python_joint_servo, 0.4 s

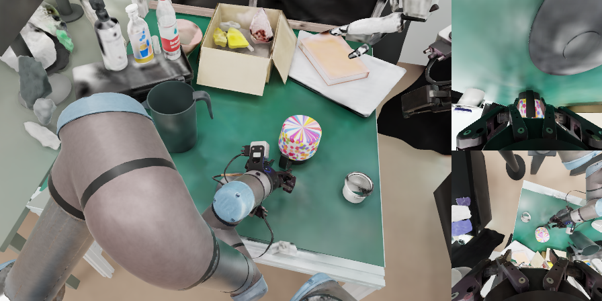R joints 45 -126 110 -95 -70 -42, 381 -367 434, 48 0 -88, -2 100 -1, 87. L joints 27 -50 121 -211 -69 -17, 503 -176 58, 65 -48 -58, 58 81 -2, 51. Camera -3 -7 858, 58 -2 -82, -1 -100 1
right.servo_j([0.779, -2.194, 1.916, -1.653, -1.218, -0.735])
right.gripper.move(0.087)
left.servo_j([0.471, -0.875, 2.112, -3.687, -1.202, -0.300])
left.gripper.move(0.051)

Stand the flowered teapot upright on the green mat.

left.servo_j([0.490, -0.816, 2.045, -3.686, -1.213, -0.293])
left.gripper.move(0.052)
